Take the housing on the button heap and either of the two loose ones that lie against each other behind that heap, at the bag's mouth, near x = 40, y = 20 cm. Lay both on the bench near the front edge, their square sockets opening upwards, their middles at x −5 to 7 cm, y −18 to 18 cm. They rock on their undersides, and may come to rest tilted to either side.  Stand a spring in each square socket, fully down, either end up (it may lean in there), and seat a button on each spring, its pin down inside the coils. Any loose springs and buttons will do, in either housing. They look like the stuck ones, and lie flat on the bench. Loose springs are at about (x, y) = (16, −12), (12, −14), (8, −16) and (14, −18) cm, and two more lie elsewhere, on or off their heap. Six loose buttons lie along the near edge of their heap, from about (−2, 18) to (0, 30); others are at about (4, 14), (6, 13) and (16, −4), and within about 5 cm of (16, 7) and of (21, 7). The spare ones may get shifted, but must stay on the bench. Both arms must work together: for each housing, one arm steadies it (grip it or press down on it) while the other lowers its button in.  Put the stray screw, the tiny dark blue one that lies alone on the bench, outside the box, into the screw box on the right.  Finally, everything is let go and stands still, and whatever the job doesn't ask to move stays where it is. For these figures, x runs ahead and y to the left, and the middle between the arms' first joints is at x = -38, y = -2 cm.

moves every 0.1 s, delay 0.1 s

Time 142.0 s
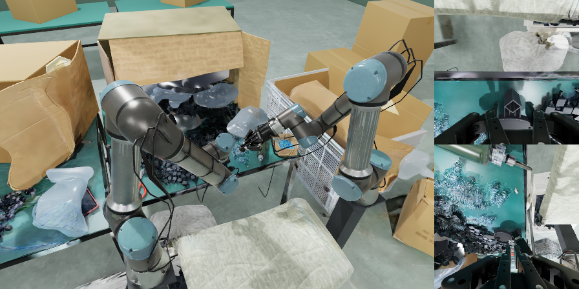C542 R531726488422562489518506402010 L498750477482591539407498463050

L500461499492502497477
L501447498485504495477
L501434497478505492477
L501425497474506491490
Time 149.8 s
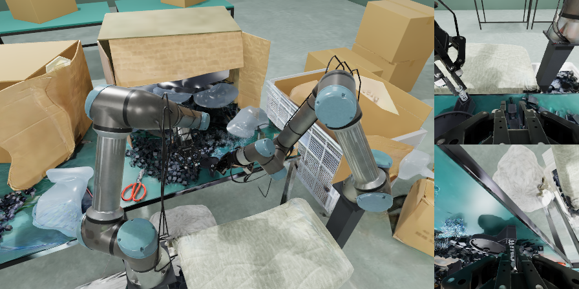C542 R499743474432567528467506406010 L475746470525571434406501465027

R500503500
R500504500
R500504500
R500504501
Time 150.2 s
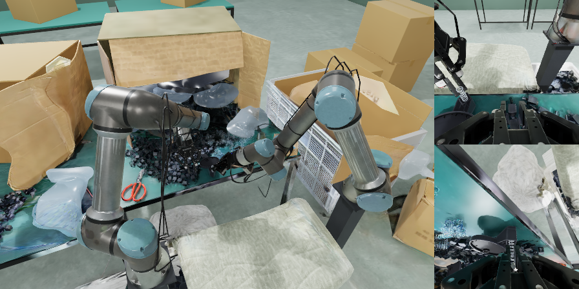C542 R499743474432568528467506406010 L475746470525571434406501465027

R500504501
R500504501
R500504500
R500503500
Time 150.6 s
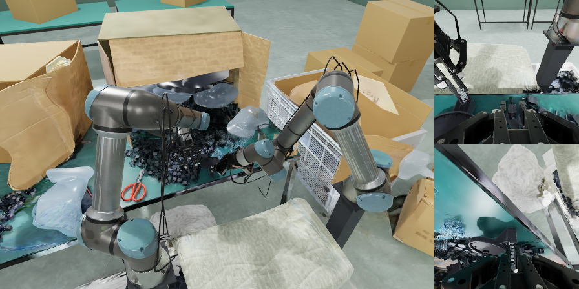C542 R499744474432568528467506406010 L475746470525571434406501465027

R500502500
hold
hold
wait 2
R500500501500501500515
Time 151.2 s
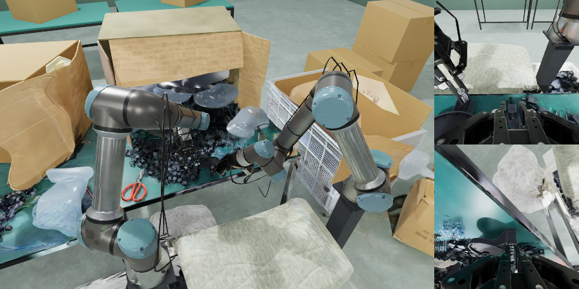C542 R499745474432568528467506406010 L475746470525571434406501465027

R500500501500501500515
R500500500500500500515
R500500500500500500515
R500495500500500500514
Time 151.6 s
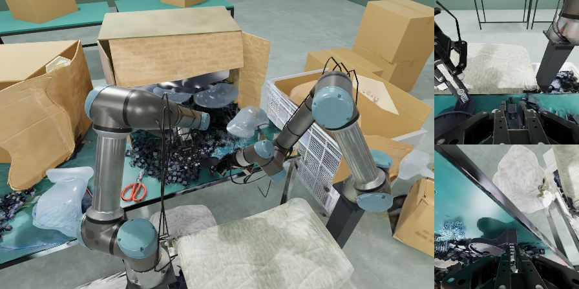C542 R499745474432568529466506406017 L475746470525571434406501465027

R500489500
R500481500
R500473500
R500474499501493499476
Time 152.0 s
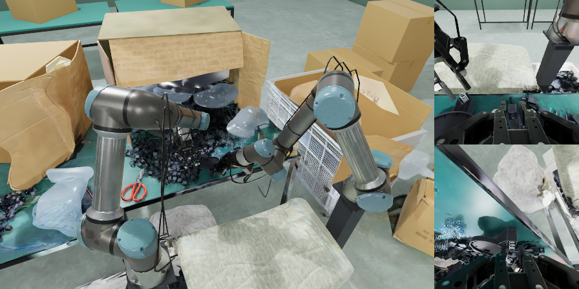C542 R499744474432568529466506406025 L475746470525571434406501465027

R500477499501486498476
R500481499502480496476
R501484499503476495490
R501489499502481496483
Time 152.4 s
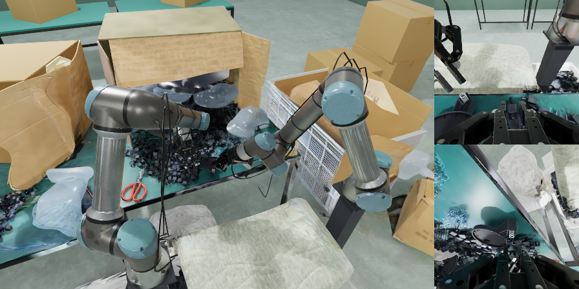C542 R499737474431569523475507403010 L475746470525571434406501465027

R501492499502486498500
R501495499501492499500
R501497499500496500500
hold
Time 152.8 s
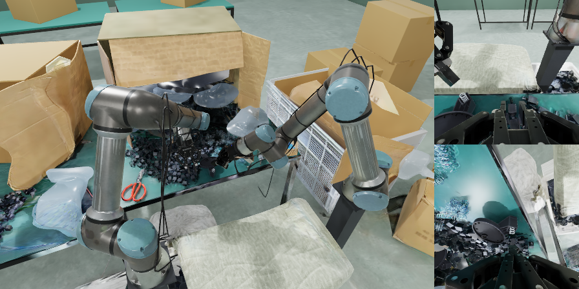C542 R499735474430570515488509401001 L475746470525571434406501465027

hold
hold
hold
hold
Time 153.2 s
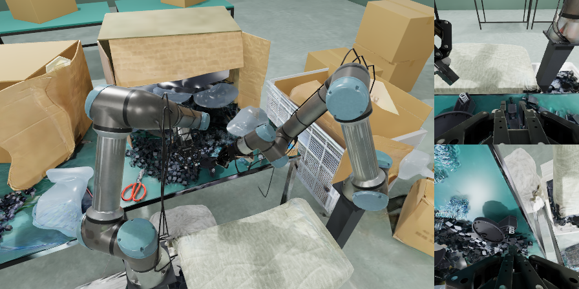C542 R499735474430570514490509401001 L475746470525571434406501465027

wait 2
R497502504500498499500
R489504513499492497500
R480505526497485496500
R473504540494478496500
R471500551492474498500
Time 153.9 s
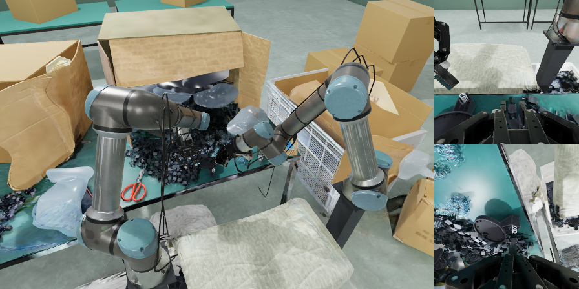C542 R498735475430571511493509401001 L475746470525571434406501465027

R474494554491474500500
R480491547492479502500
R487491534494485503500
R492494521496491502500
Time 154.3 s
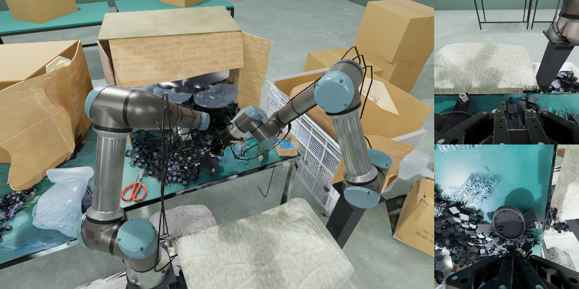C542 R491735488432572490516502401001 L475746470525571434406501465027

R496497511498495501500
R498499506
R499500503
hold
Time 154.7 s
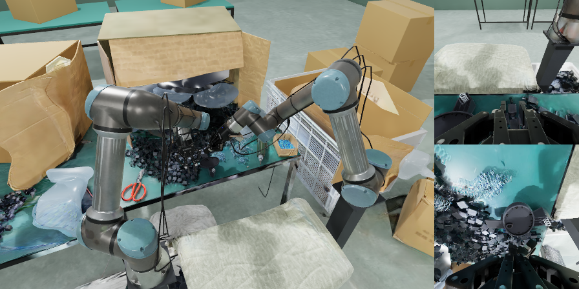C542 R490734492431571484522500402001 L475746470525571434406501465027

hold
hold
hold
R499511500
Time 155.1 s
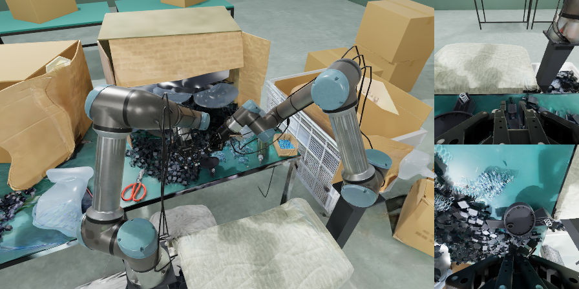C542 R489734492431571484522499403001 L475746470525571434406501465027

R500530500
R500539499
R500534499
R501525499
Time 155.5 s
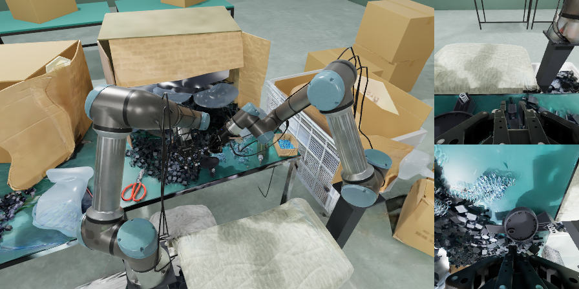C542 R489739492431571484522499403001 L475746470525571434406501465027

R501515499
R501508499
R501504499
R501502499
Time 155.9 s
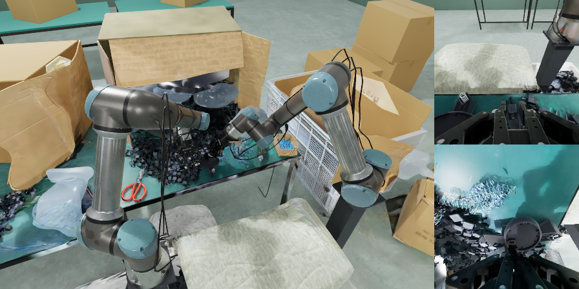C542 R489743492431571484522499402001 L475746470525571434406501465027

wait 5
R499498500
hold
hold
hold
hold
R500500501
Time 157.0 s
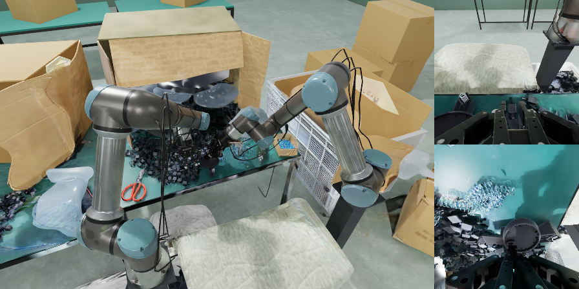C542 R489744492432571484522499402001 L475746470525571434406501465027

R500502501
R500503500
R500504500
R500505500
R500506500
R500507500
R501506500
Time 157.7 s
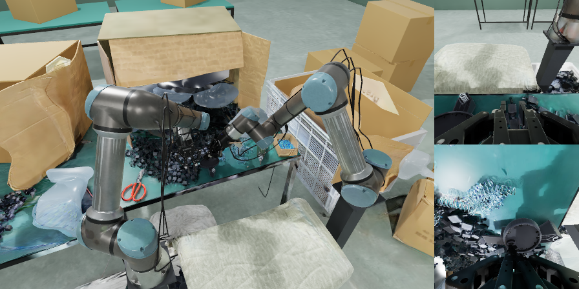C542 R489744492431571484522500402001 L475746470525571434406501465027

R501505500
R501504500
R501503500
R501503500
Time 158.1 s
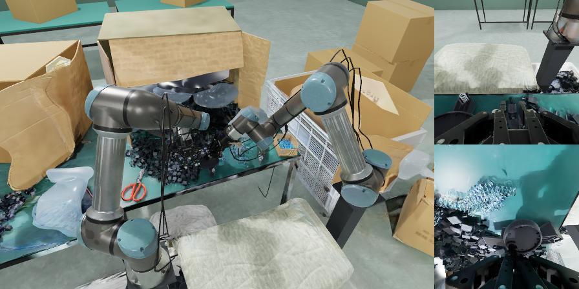C542 R489745492431571484522500402001 L475746470525571434406501465027

R501503500
R501503500
R501503500
R501503500
R501503500 L502507495500498500500
R501503500 L505519486500495500500
R501502500 L507524480500493500500
R501502500 L506521482500494500500
R501502500 L505514487500495500500
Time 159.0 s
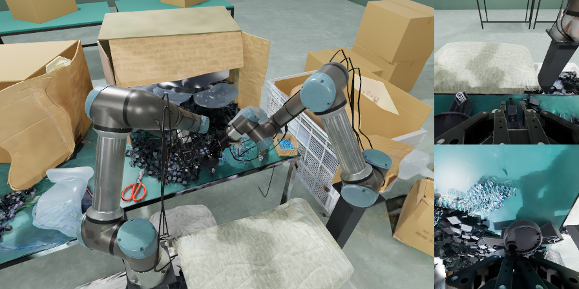C542 R489745492431571484522500403000 L476750468527571435408501462027

R501502500 L503507493
R501502500 L502503496
R501502500 L501501498
R501502500
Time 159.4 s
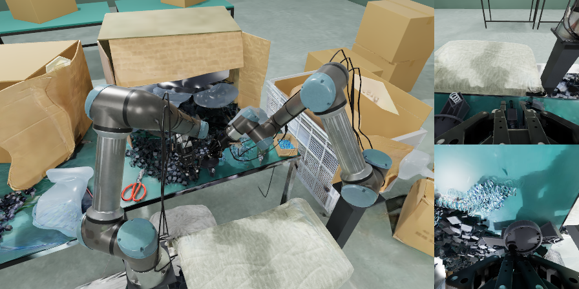C542 R489745492431571484522500403000 L477753466529571436409501459027

R501502500
R501502500
R501502500
R501502500
R501502500 L500500501500501500473
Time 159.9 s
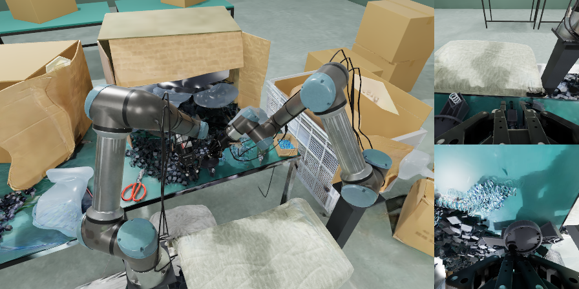C542 R489745492431571484522500403000 L477753465530571436409501458027

R501502500 L500500501500501500473
R501502500 L500500501500501500473
R501502500
R501502500 L500500500500500500485
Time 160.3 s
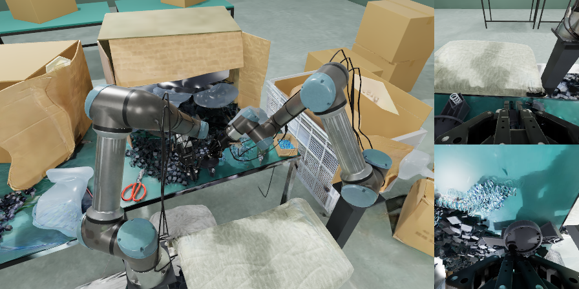C542 R489745492431571484522500403000 L477752466529571436409501459015

R501502500 L500501500499500500484
R501502500 L500497499499500500484
R501502500 L500493499
R501502500 L500487500
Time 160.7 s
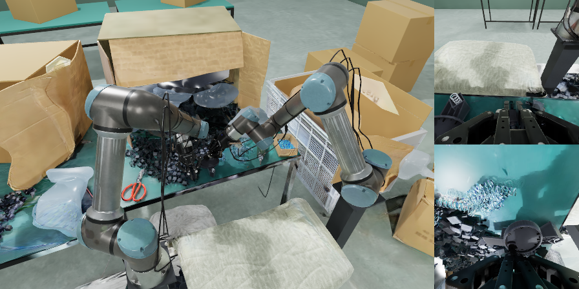C542 R489745492431571484522500403000 L477752466529571436409501459015

R501502500 L500482500
R501502500 L500477501508499503490
R501502500 L500475501515499506490
R501502500 L499475501521499509490
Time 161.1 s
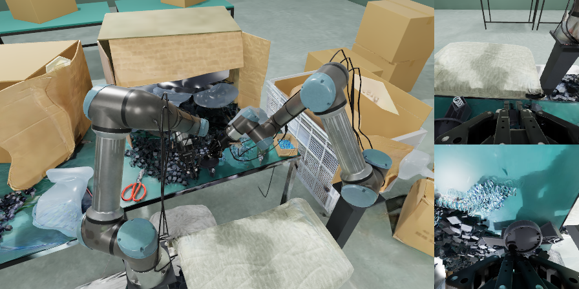C542 R489745492431571484522500403000 L477749466529571436409500459015

R501502500 L499475501526499511490
R501502500 L499475502528498512490
R501502500 L499474502529498512490
R501502500 L499474503529498512490
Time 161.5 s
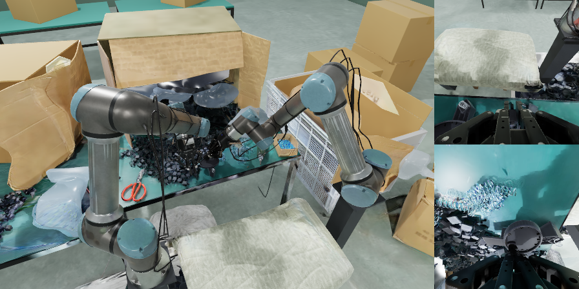C542 R489745492431571484522500403000 L477743466522585452409501459015

R501502500 L499474503530498512490
R501502500 L499474503530499512490
R501502500 L499474502530499512490
R501502500 L499473502530499511490
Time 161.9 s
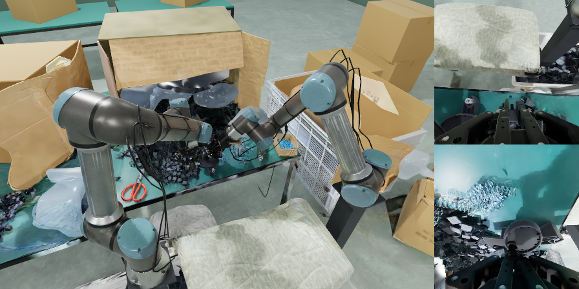C542 R489745492431571484522500403000 L476737466513596474409501459015

R501502500 L499473502530498511490
R501502500 L499473502530498511490
R501502500 L499473503530498511490
R501502500 L499473503530498512490
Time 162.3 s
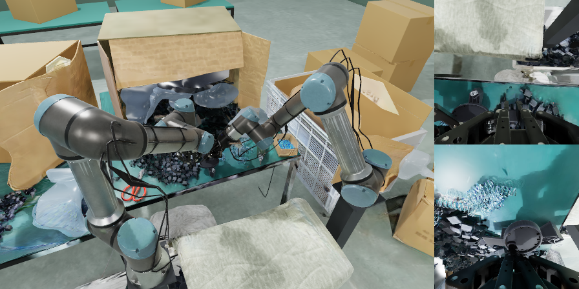C542 R489745492431571484522500403000 L476731467503600499409503459015

R501502500 L499473503530499512490
R501502500 L499479502522499509490
R501502500 L499485501515499505490
R501502500 L499491500509499503490
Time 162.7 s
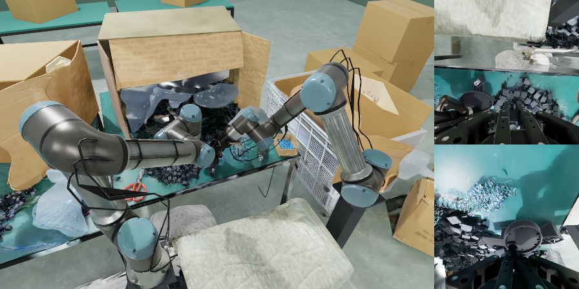C542 R489745492431571484522500403000 L476725467494597522409503459015

R501502500 L500495500505499501490
R501502500 L500498499
R501502500
R501502500
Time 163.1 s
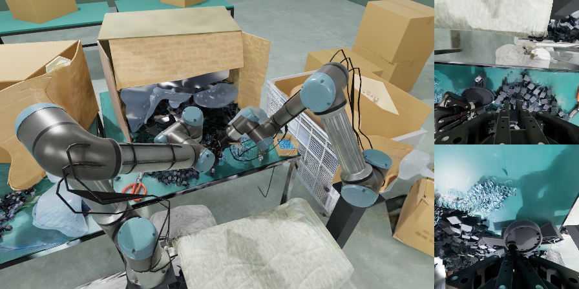C542 R489745492431571484522500403000 L476724468492596527409504458015

R501502500
R501502500
R501502500
R501502500
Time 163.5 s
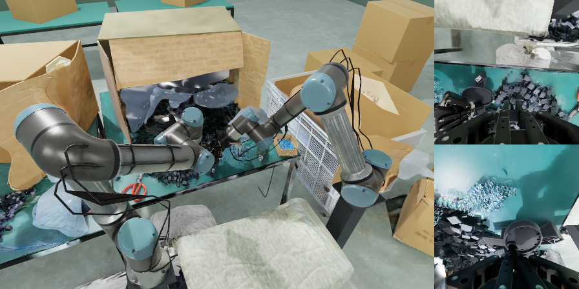C542 R489745492431571484522500403000 L476723467492596528409505458015

R501502500
R501502500 L502504502500500501490
R501502500 L509514506504500506490
R501502500 L520527511510501511490
R501502500 L532539515518501517490
R501502500 L544545516526502520490
R501502500 L553543514533504520490
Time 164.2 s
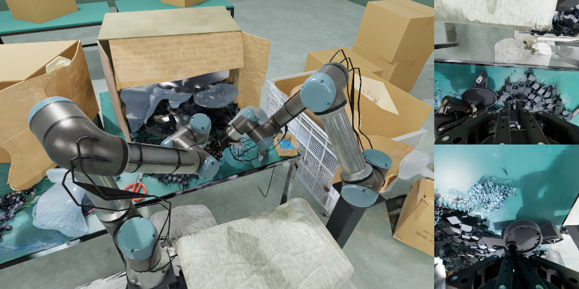C542 R489745492431571484522500403000 L480729470485593535409500458015

R501502500 L558536510536506517490
R501502500 L556526505535507513490
R501502500 L546516501528507509490
R501502500 L532509499520505505490
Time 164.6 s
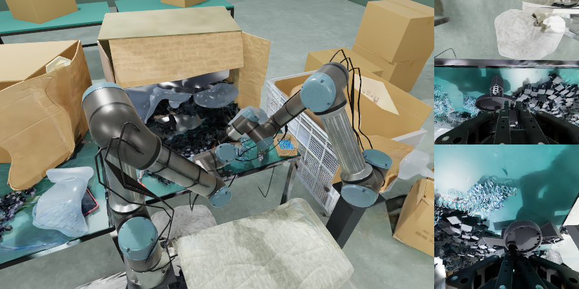C542 R489745492431571484522500403000 L493739472474576559408498462015

R501502500 L519504499512504503490
R501502500 L510502499506502501490
R501502500 L505501499503501500490
R501502500 L502501500
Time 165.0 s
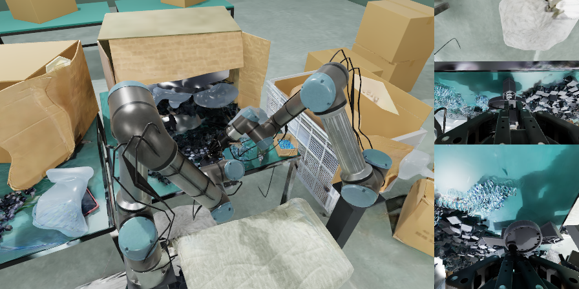C542 R489745492431571484522500403000 L499740472474567569406500465015

R501502500
R501502500
R501502500
R501502500
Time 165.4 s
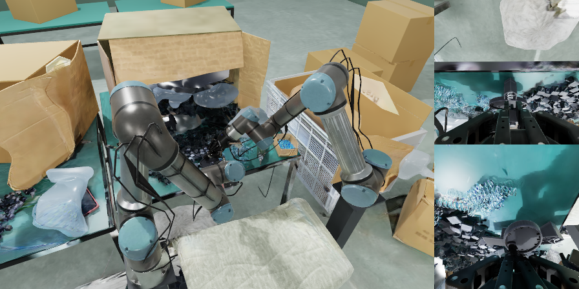C542 R489745492431571484522500403000 L499741472474567570406500465015

R501502500
R501502500
R501502500 L500500500
R501502500 L501501500
R501502500 L501502500
R501502500 L501503500
R501502500 L501503500
R501502500 L502503500
R501502500 L502503500
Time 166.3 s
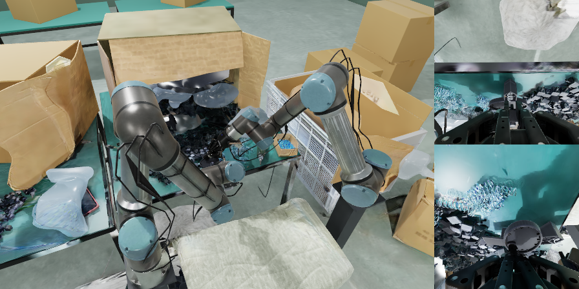C542 R489745492431571484522500403000 L499741472474567570406500465015

R501502500 L502503500
R501502500 L503503500
R501502500 L503503500
R501502500 L502503500
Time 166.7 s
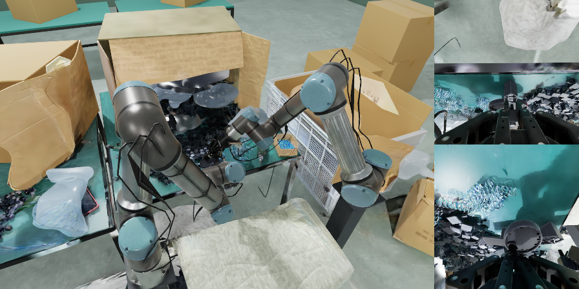C542 R489745492431571484522500403000 L499742472474567570406500465015

R501502500 L502503500
R501502500 L502504500
R501502500 L501504500
R501502500 L501504500
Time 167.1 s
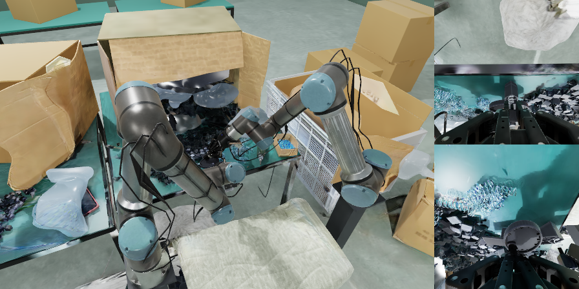C542 R489745492431571484522500403000 L500743472474567570406500465015

R501502500 L501504500
R501502500 L500504500
R501502500 L500504500
R501502500 L500504500
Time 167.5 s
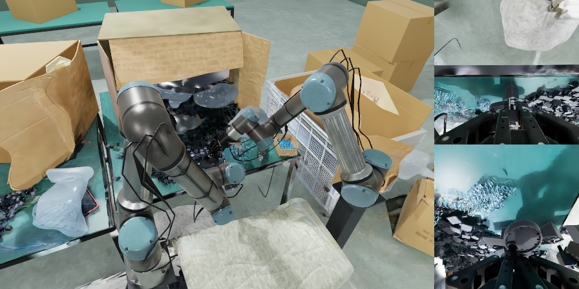C542 R489745492431571484522500403000 L500744472474567570406500465015

R501502500 L500504500
R501502500 L500504500
R501502500 L500504500
R501502500 L500504500
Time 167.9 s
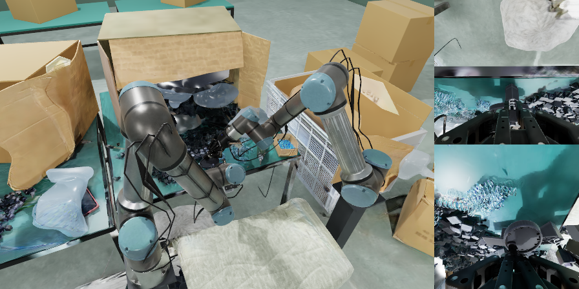C542 R489745492431571484522500403000 L500745472474567570406500465015

R501502500 L500504500
R501502500 L500504500
R501502500 L500504500
R501502500 L500503500
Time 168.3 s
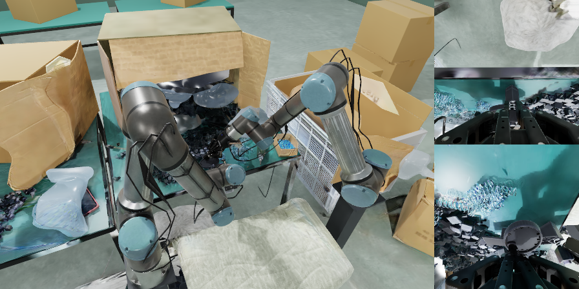C542 R489745492431571484522500403000 L500745472474567570406500465015

R501502500
R501502500
R501502500
R501502500
R501502500
R501502500
R501502500
R501502500 L500499500500500500520
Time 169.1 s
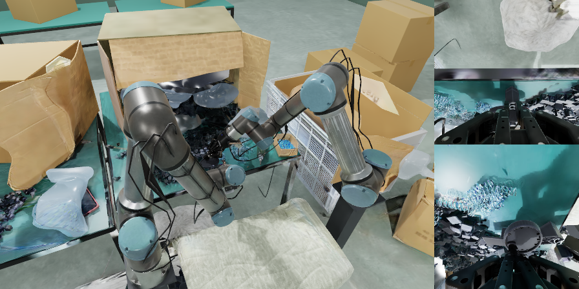C542 R489745492431571484522500403000 L500746472474567570406500465015

R501502500 L500499500500500500520
R501502500 L500499500500500500520
R501502500 L500499500500500500520
R501502500 L501495496500500500514
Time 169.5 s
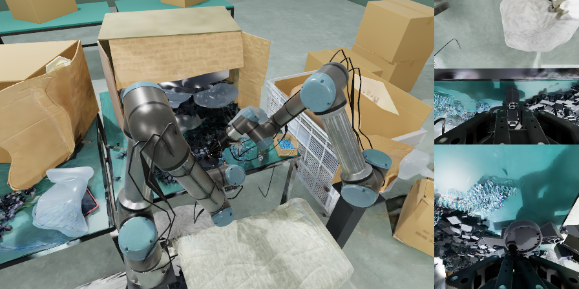C542 R489745492431571484522500403000 L500746472474567570406500465021

R501502500 L503491492
R501502500 L503491492
R501500500 L504489490
R501497500 L505487488
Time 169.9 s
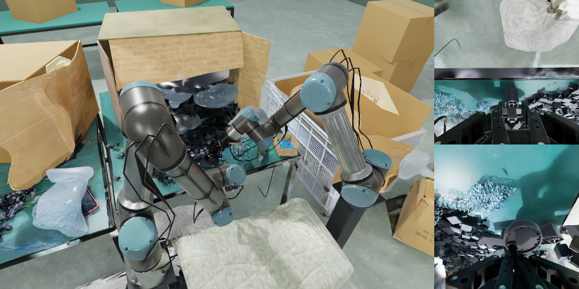C542 R489745492431571484522500403000 L500745471474567570406500465035

R501495500 L506485487
R501494500 L505487488
R501493500 L499487491500501502508
R500492500 L493487494499503503508
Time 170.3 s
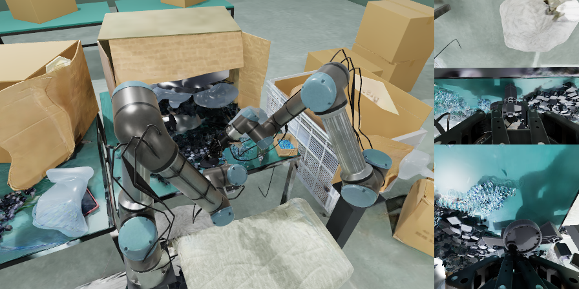C542 R489745492432571484522499402001 L501741468474567570406500465035

R500491500 L488487496499504504508
R500491500 L483487497498505505508
R500491500 L481486497498505505500
R500491500 L480486497498505506500
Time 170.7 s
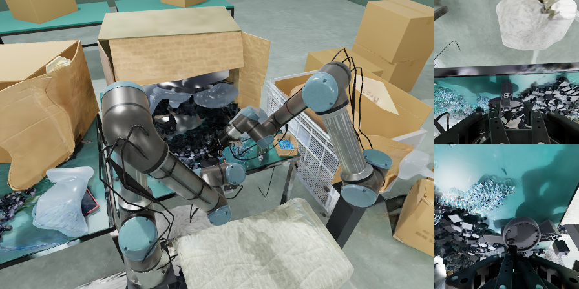C542 R489743492432571484522499402001 L499738467474567570405497468043

R500490500 L480486497498506506500
R500492500 L485490498498504505500
R500483501504503496500 L472481497497508508500
R500475501507505491500 L459472495496511511500
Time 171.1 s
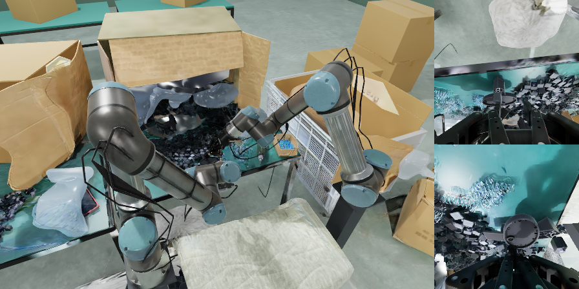C542 R489742492432571484522499402001 L495735466474567570404492471043

R500466501510506486500 L446463493494515515500
R500459501512507483500 L437457492493517518500
R501456501513508481500 L432454492493518519500
R501454501514508480500 L430453491492519520500
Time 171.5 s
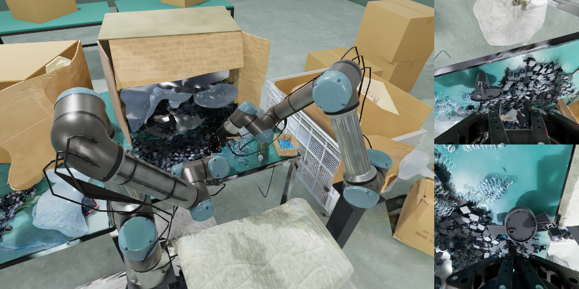C542 R490737492437577491518503402001 L485728465474567570403482481043

R501461501511507484500 L446464493493518518500
R501469500509505488500 L463476495494516517500
R501477500506504492500 L479487497495514515500
R501483500504503494500 L489494498495512513500
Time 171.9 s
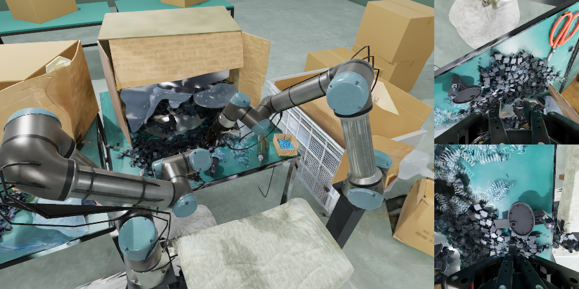C542 R490727493451587503513511401001 L469717463474567570407464499043

R500487500503502496500 L495497499496510511500
R500489500503501497500 L498499500496509510500
R500490500502501497500 L499500500497508509500
R500491500502501498500 L500500500497508508500
